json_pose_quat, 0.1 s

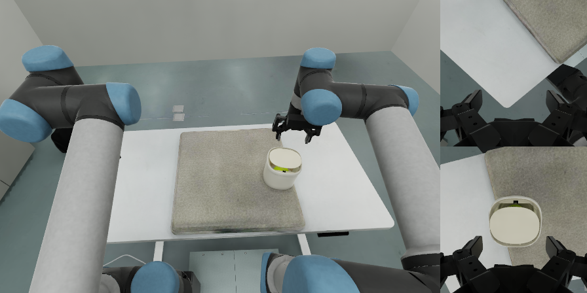R 398 -181 291, -1 0 -100, 19 98 0, 85. L 316 396 358, 1 0 -100, -65 -76 -1, 85. Camera -98 50 854, 64 2 -77, -1 -100 -3
{"right": {"position": [0.398, -0.181, 0.291], "rotation": [0.002, -0.094, -0.996, 0.001], "gripper": 0.085}, "left": {"position": [0.316, 0.396, 0.358], "rotation": [0.002, -0.937, 0.348, -0.004], "gripper": 0.085}}

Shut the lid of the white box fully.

{"done": true}
